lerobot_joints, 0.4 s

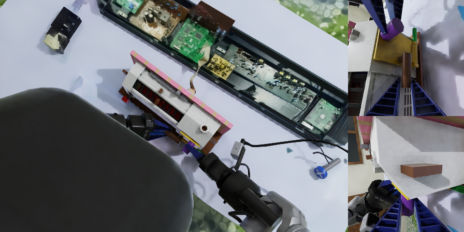R joints -42 -55 103 -82 -36 -36 -1, 226 -77 106, 25 86 -44, -4 -45 -89, 23. L joints 3 31 -49 -86 -41 -10 96, 234 6 65, 45 -75 -48, -70 3 -71, 20. Camera 145 -71 989, 15 10 -98, 54 -84 0
{"right_j1.pos": -42.4, "right_j2.pos": -54.9, "right_j3.pos": 103.3, "right_j4.pos": -82.2, "right_j5.pos": -36.3, "right_j6.pos": -36.1, "right_j7.pos": -0.6, "right_grip.pos": 22, "left_j1.pos": 2.6, "left_j2.pos": 31.3, "left_j3.pos": -48.7, "left_j4.pos": -86.5, "left_j5.pos": -41.4, "left_j6.pos": -9.6, "left_j7.pos": 96.4, "left_grip.pos": 19}

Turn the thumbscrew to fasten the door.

{"right_j1.pos": -39.0, "right_j2.pos": -46.5, "right_j3.pos": 104.7, "right_j4.pos": -63.2, "right_j5.pos": -33.5, "right_j6.pos": -55.3, "right_j7.pos": 4.9, "right_grip.pos": 0, "left_j1.pos": 2.6, "left_j2.pos": 31.3, "left_j3.pos": -48.7, "left_j4.pos": -86.5, "left_j5.pos": -41.4, "left_j6.pos": -9.6, "left_j7.pos": 96.4, "left_grip.pos": 18}
